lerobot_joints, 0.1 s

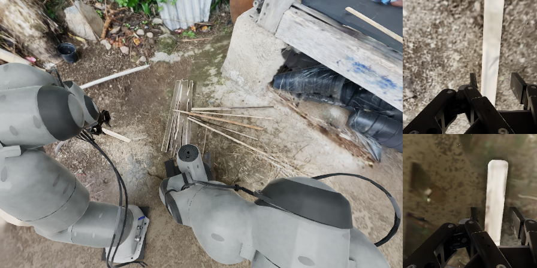R joints -51 -24 122 -153 58 155 97, 192 26 14, -1 1 -100, 97 23 -1, 42. L joints -9 16 28 -140 -16 154 146, 451 487 47, 0 0 -100, 92 -38 0, 45. Camera -6 -5 903, 44 -2 -90, -2 -100 2
{"right_j1.pos": -50.6, "right_j2.pos": -23.7, "right_j3.pos": 121.9, "right_j4.pos": -152.6, "right_j5.pos": 57.6, "right_j6.pos": 154.8, "right_j7.pos": 96.5, "right_grip.pos": 48, "left_j1.pos": -8.7, "left_j2.pos": 16.4, "left_j3.pos": 28.1, "left_j4.pos": -139.9, "left_j5.pos": -16.0, "left_j6.pos": 153.5, "left_j7.pos": 146.1, "left_grip.pos": 52}

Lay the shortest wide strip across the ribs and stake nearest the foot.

{"right_j1.pos": -50.2, "right_j2.pos": -24.2, "right_j3.pos": 121.8, "right_j4.pos": -152.6, "right_j5.pos": 57.5, "right_j6.pos": 154.8, "right_j7.pos": 97.1, "right_grip.pos": 2, "left_j1.pos": -8.7, "left_j2.pos": 16.4, "left_j3.pos": 28.1, "left_j4.pos": -139.9, "left_j5.pos": -16.0, "left_j6.pos": 153.5, "left_j7.pos": 146.1, "left_grip.pos": 52}
